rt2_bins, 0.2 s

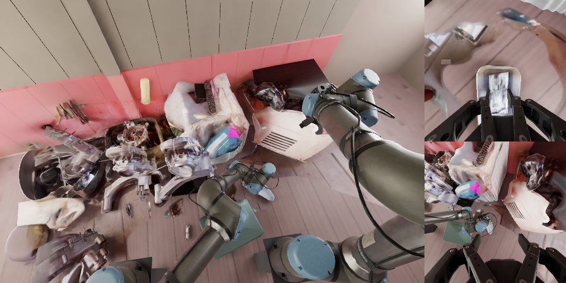R 520 -524 632, 19 21 -96, 47 -88 -10, 88. L 461 -358 27, 10 12 -99, 77 -64 0, 42. Camera 15 -6 1387, 52 -7 -85, -14 -99 0

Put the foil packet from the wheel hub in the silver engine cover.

0 128 128 128 128 128 128 0 128 128 126 128 128 128 250
